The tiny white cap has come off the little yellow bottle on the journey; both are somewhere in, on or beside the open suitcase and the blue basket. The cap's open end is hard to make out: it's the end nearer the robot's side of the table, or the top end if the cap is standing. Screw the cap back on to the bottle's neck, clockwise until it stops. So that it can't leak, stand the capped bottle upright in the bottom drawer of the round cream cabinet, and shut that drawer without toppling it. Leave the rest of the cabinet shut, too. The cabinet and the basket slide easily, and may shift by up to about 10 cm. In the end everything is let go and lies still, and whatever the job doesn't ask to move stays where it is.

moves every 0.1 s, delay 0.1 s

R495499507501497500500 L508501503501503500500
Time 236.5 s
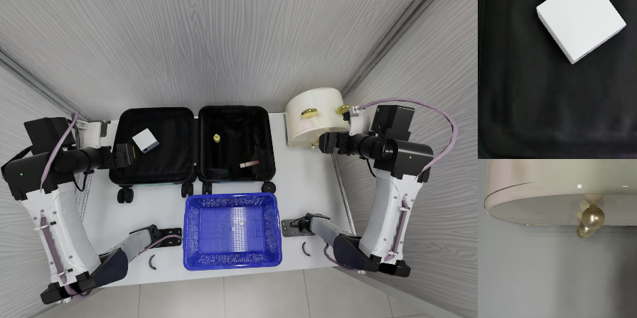C573 R586644310496585553600499509094 L405647302497588547600499508094

R490498514501495500500 L517502507502507500500
R474496531503488501487 L539504512504516501481
R460491547506481501487 L557505515506523501481
R446489554509477501483 L571506510507527500476
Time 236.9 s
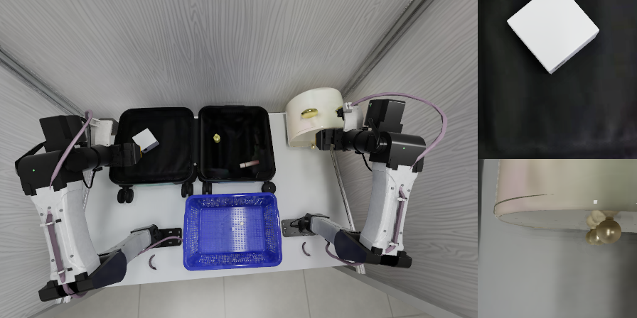C573 R581646316492586551599499516084 L414649306503587549600499495080

R438491553510475502489 L575506504508528500484
R431498547509475503485 L577508494508528499477
R429503543509476503490 L576511487507527498484
R427513536508477503492 L574514476506527497491
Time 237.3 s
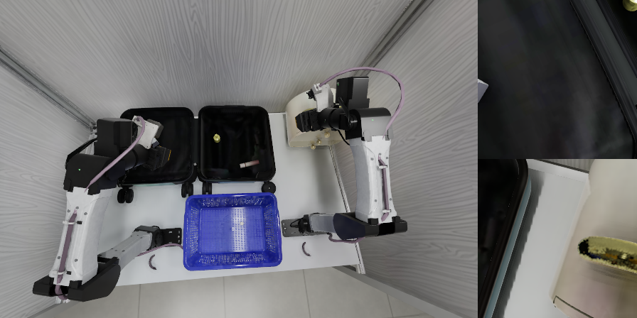C573 R562648333478582553592499540063 L443652309522583551592501460049

R426518531507477503500 L571516471506526497500
R427530521506478503500 L566520462506526496500
R428543514503478503500 L562522456506526496500
R432556503501479502500 L554526448505525495500
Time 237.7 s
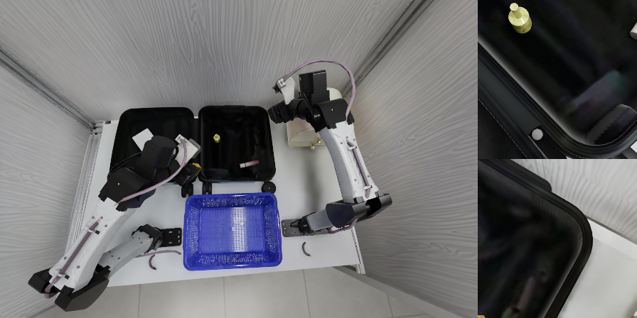C573 R539655345463575554580496559058 L471659299542578546572502431044

R434560497501480502500 L549528445505525495500
R438563486501481502500 L541530440504525495500
R441563479502481502500 L536532437503525495500
R446564470501481502500 L528537437503523495500
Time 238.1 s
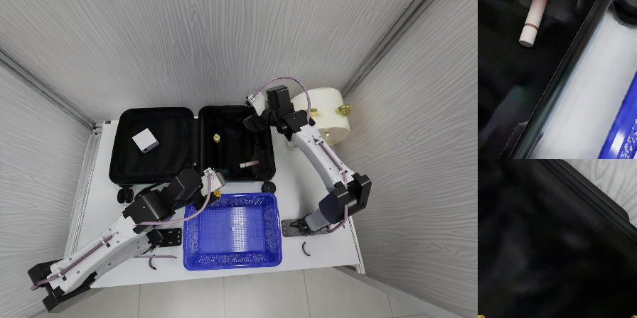C573 R520672346452573550569496572058 L489668282558574535549503413044

R449564464501481501500 L523541439502522495500
R455559467500483501500 L514549446501519496500
R459554472500485501500 L509555451501517496500
R468540485500490501500 L506556463500513498500
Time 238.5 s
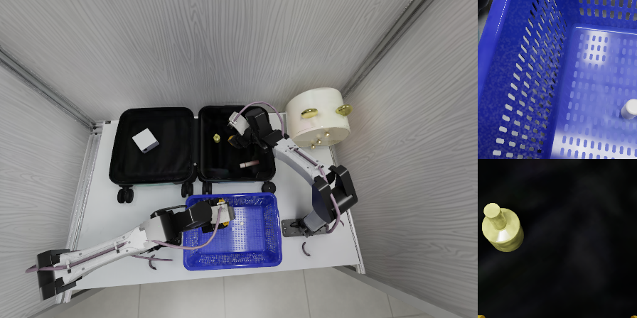C573 R502695335442570542554495584058 L501684258572568517519504402044

R476529494499493500500 L506554472499509499500
R485514498500496501500 L509540486498505500500
R489503500501497501500 L509532493498502503500
R490496500502497502500 L507515498
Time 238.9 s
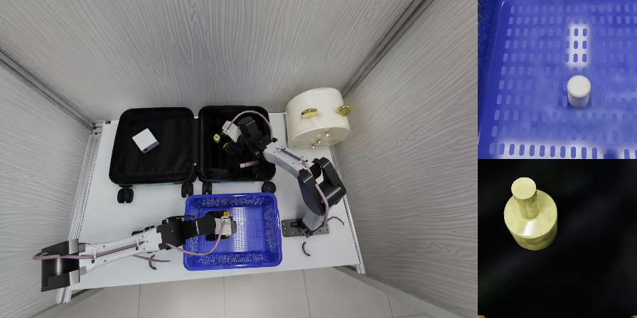C573 R498706333441571537550496587058 L504700249575566509509504400044

R490496499502497502500 L503506498
R491496499502497502500
R491496499501497502500 L502499499
R491496499501497502500 L502499499
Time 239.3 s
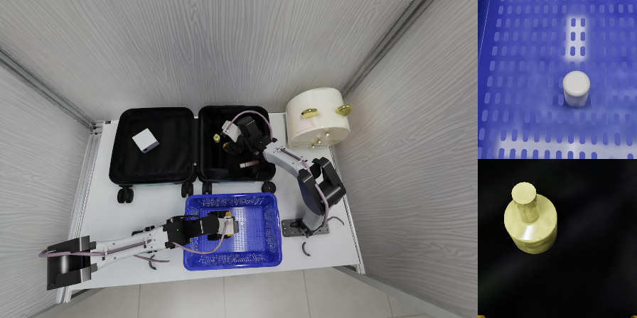C573 R497706333440571538549496587058 L505704249573568508508503400044

R491496499501497502500 L501499499
R491496499501497502500 L501499499
R491496499501497502500 L501499499
R491496499501497502500 L501499499
R492496499501497501500 L501499499
R493496501
R495495503
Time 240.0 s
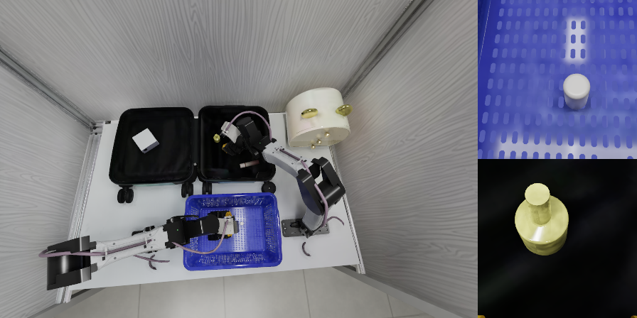C573 R496706332439571536548496588058 L505703249573567508508503400044

R496495503
R497495503
R497495503
R497495503
R497495503
R498496502
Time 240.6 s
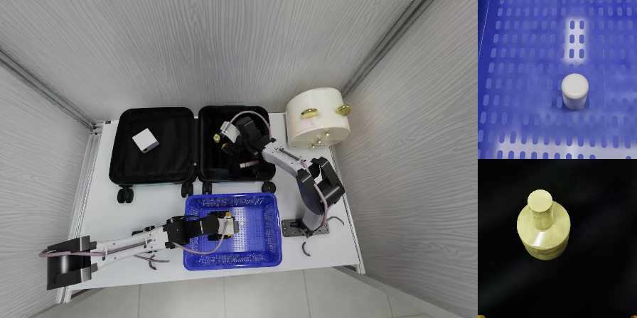C573 R495706333439570536547496588058 L505704249573567508508503400044

R499498500
hold
hold
R495501503501500503500 L506501500500501498500
R489503506501499505500 L511501500499501497500
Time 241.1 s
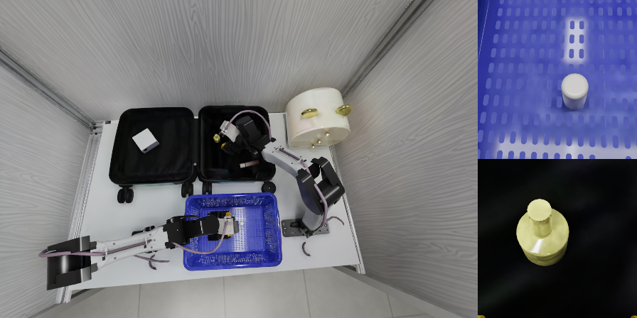C573 R495705333438570537547495588058 L506703249574567508508503400044

R486505506501499507500 L512505499498501497500
R485507505500499507500 L512506498497501498500
R485505504500499508500 L513506496497501497500
R486505503499500508500 L513506495496502498500
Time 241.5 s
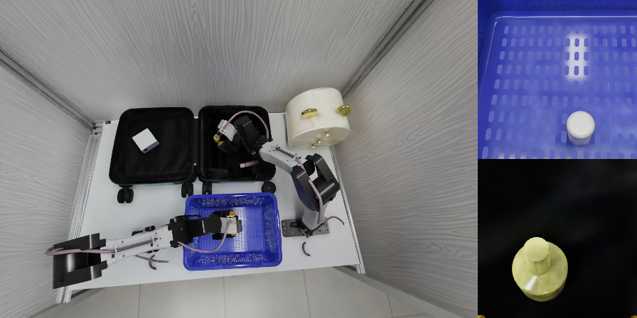C573 R490706336433564538545495589058 L510703250578562509509503400044

R486505503499500508500 L512506495496502498500
R486505502499500508500 L512506495496502497500
R487506501499499508500 L514504495496502496500
R488506501498499508500 L512506494496503497500
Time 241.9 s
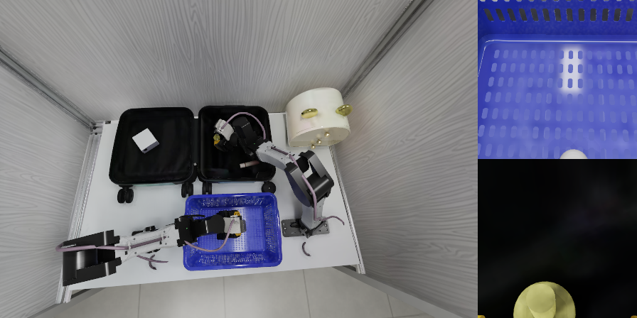C573 R485707338427556539544496590058 L515703249581558507508500400044

R489507500498499508500 L510508494496503498500
R489507500498499507500 L510508494496503498500
R490509498497499506500 L504516495496502503500
R491511498497499506500 L499524495496502507500
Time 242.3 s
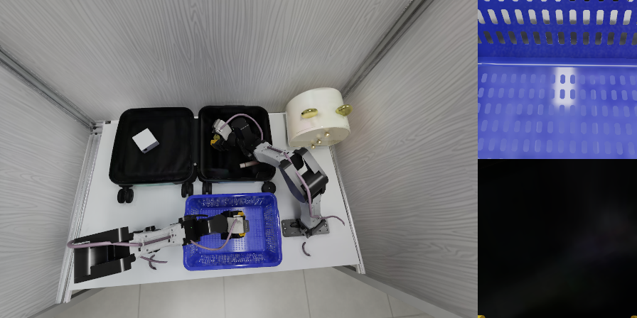C573 R481708339422549538543498590058 L519705249584554504507498400044

R495516498496500503500 L496526497497501508500
R499519497495500500500 L495524499498501508500
R501519497495501499500 L495520500498500507500
R501511498496501500500 L497513500499500505500
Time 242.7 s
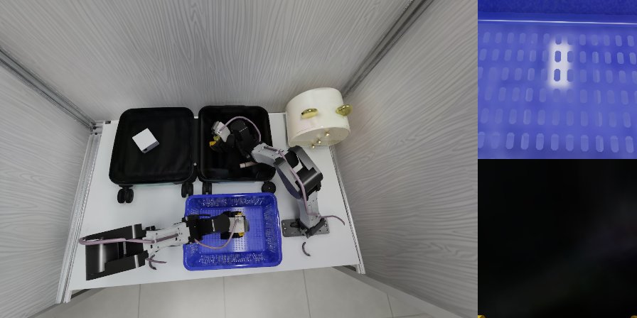C573 R480713338420549536541501591058 L518712248580560503507496400044

R501509499497501500500 L496513500499500505500
R502509499497501500500 L496513500499500505500
R503511500497502499500 L496513500499500505500
R504511500497502499500 L496513500499500505500
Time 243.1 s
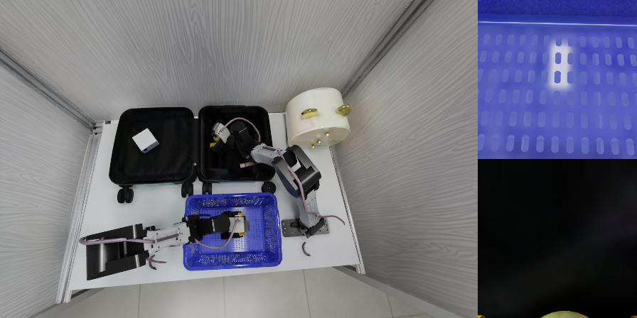C573 R480716338421550535541502591058 L518712248580560503507496400044

R504514500497502498500 L496513500499500505500
R505517500496502498500 L496513500499500505500
R506518500496502497500 L496513500499500505500
R506517499496502497500 L495513500499500505500
R507517498496502497500 L495513500499500505500
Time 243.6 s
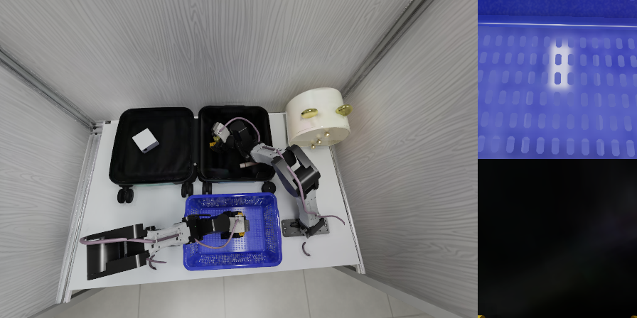C573 R479716338420549535541502591058 L518712248580560503507496400044

R507517498496502497494 L495513500499500505494
R507517498495502497494 L495513500499500505494
R507517498495502497488 L495513499498501505488
R507517498496502497488 L495512498498501505488
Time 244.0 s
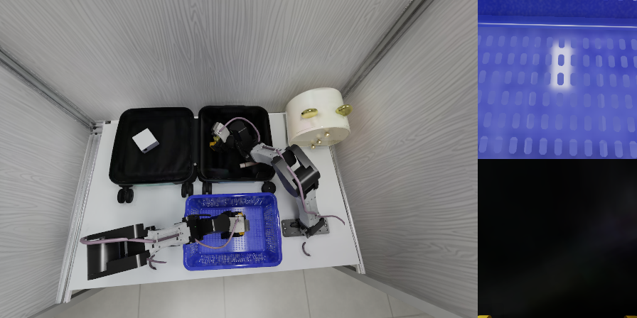C573 R479716339420549535541502591050 L518712249580560504507497400036

R508517497496502497488 L495512497498501505488
R508517497495502497488 L495512497498501505488
R508517497495502497488 L495512498498501505488
R508517497495502497488 L495512497498501505490
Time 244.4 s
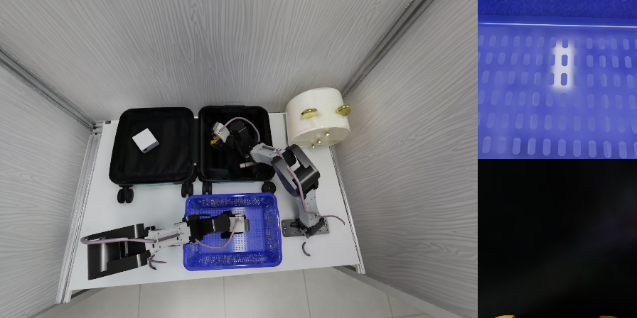C573 R479716339420549535541502591031 L518712249580560504507497400017

R507517497495502497488 L495512497498501505492
R508517497496502497488 L495512497498501505492
R507517497496502497488 L495512497498501505495
R507517497496502497494 L495512497498501505495
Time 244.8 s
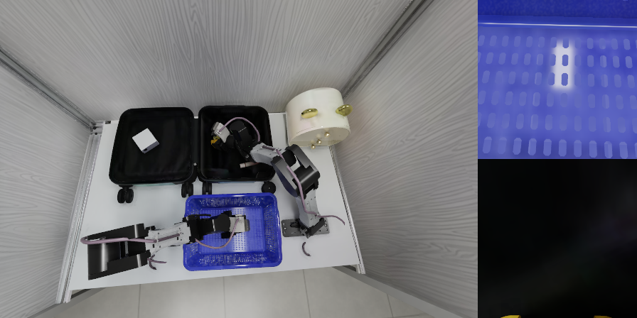C573 R479716339420549535541502591028 L518712249580560504507497400014

R508517497496502497494 L495512497498501505504
R508517497496502497494 L495512497498501505500
R508517497496502497504 L495511497498501505500
R508517497496502497500 L495512497498501505500
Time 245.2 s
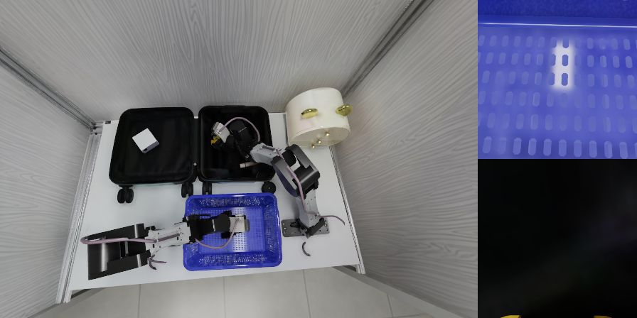C573 R479716339420549535541502591028 L518712249580560504507497400014

R507517497496502497500 L495512497498501505500
R507516497496502497500 L495512497498501505500
R507516497496502498500 L495512497498501505500
R507516497496502498500 L495512497498501505500
R507516497496502497500 L495512497498501505500
R510511496495502495500 L492506497498501505500
R512505495495503493500 L489500498499500505500
R518493493493505490500 L482490498500499507500
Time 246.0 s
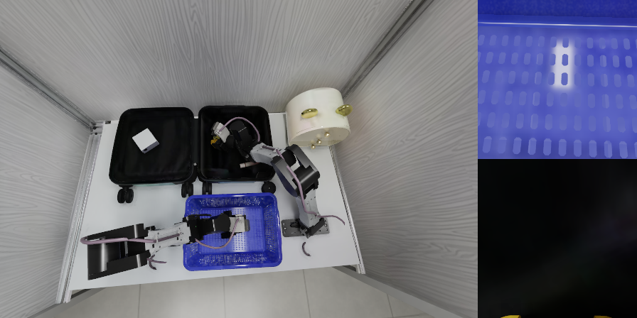C573 R479716339421550535541502591028 L518712249579561504508497400014

R524481491491507487500 L479481500501498509500
R523476493486511489500 L484478502501498512500
R518470499483516493500 L494475506502498513500
R511470506476524499500 L505475509502499517500
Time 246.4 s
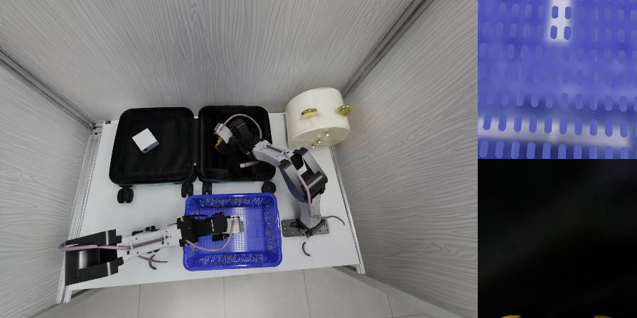C573 R486716333432568527546512588028 L507713247565576502510495401014

R506469510470530502500 L510476510503500520500
R503469511467535504500 L509481510502501524500
R498470512467538506500 L503487508502502528500
R501476509466540504500 L498488508501502531500
